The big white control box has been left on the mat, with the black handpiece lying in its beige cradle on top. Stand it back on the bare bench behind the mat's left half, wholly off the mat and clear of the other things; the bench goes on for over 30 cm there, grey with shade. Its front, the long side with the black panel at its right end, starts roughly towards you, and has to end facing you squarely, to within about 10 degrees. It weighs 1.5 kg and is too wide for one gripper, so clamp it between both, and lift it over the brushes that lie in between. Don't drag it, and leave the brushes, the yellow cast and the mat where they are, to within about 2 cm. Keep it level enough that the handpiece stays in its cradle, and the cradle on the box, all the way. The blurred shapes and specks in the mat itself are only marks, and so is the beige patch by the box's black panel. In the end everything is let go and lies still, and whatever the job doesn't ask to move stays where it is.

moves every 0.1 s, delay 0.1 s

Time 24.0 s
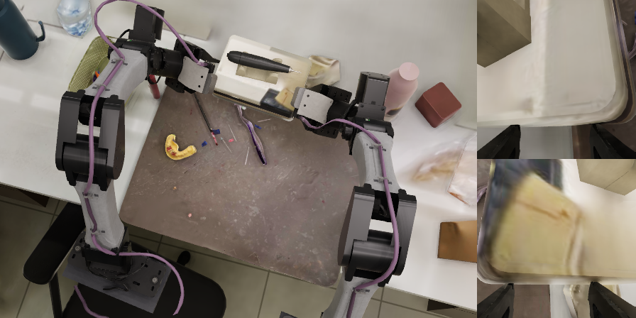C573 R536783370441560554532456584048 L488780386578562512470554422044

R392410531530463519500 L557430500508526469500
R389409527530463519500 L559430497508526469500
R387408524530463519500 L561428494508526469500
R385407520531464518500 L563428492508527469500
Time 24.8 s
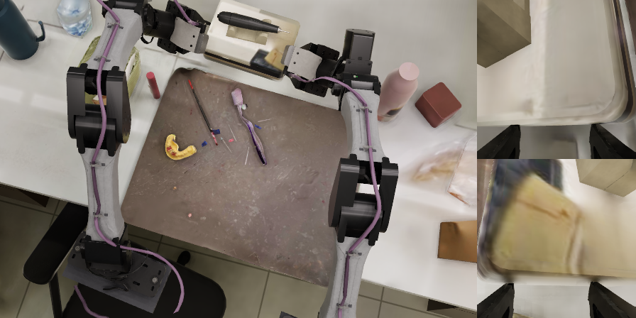C573 R531784393438558553532456584048 L483781409576563515470555422044

R377411507536463516500 L575439483510528468500
R377412505538462516500 L577444479510528468500
R377413503540462516500 L580447477511528468500
R378418498538462516500 L581451471509528468500
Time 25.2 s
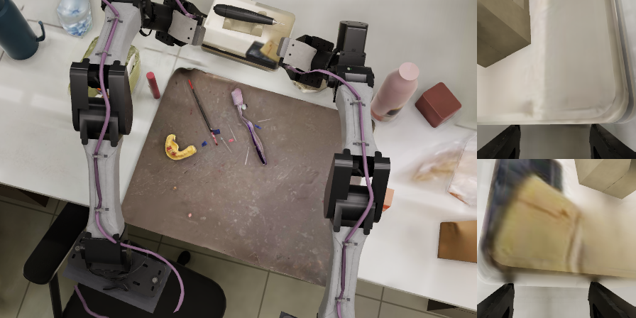C573 R529788399438557554531455584048 L481786416576563516471556422044

R379421495538462516500 L583454468508529468500
R380417494538462516500 L583450466508529467500
R380413493539462516500 L584444465509528467500
R380404493540462516500 L584436465510528467500
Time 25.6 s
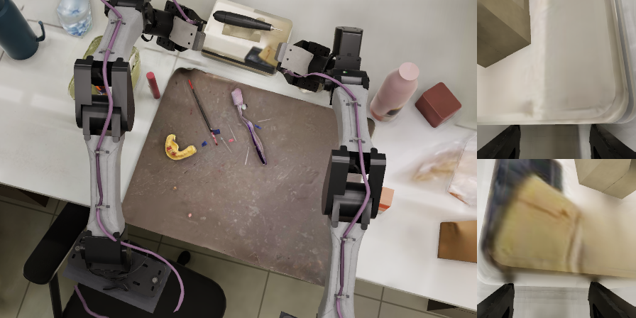C573 R528796400438558553531457585048 L481794417576563515471554421044

R380398493540462516500 L584431465510528467500
R381402492538462516500 L583432463509528468500
R381407490536463516500 L583437461507528469500
R382413489533463515500 L582443459504528470500
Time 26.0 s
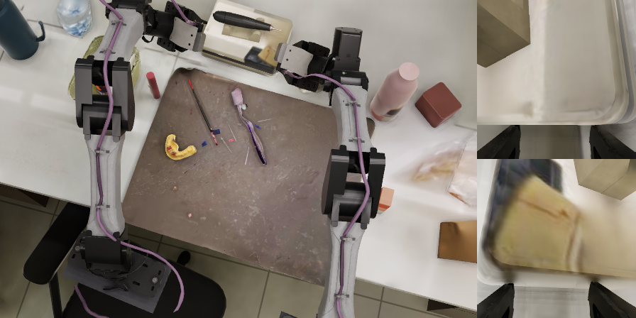C573 R528797401438557553531456584048 L481795418576563517471556422044

R383418488531464515500 L581447459503527471500
R385428487527466515500 L579454458501526473500
R387437486523467514500 L577461458499525475500
R395449487519471513500 L571468461498522478500
